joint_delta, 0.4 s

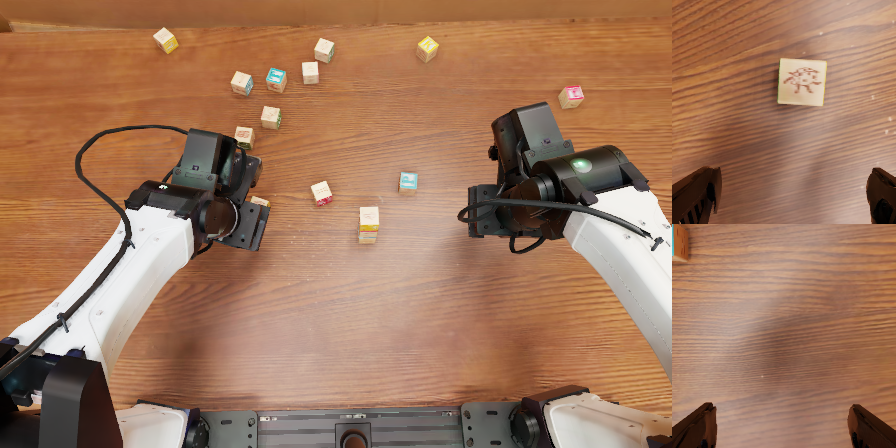R joints 12 83 64 -61 5 16, 288 -204 146, 22 -5 -98, -7 -100 3, 63. L joints -12 89 53 -37 0 5, 318 179 86, 29 -8 -95, -29 -96 -1, 65. Camera 66 34 790, 32 -1 -95, -3 -100 0

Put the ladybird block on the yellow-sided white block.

R436464483501465395501 L489573564472508515499
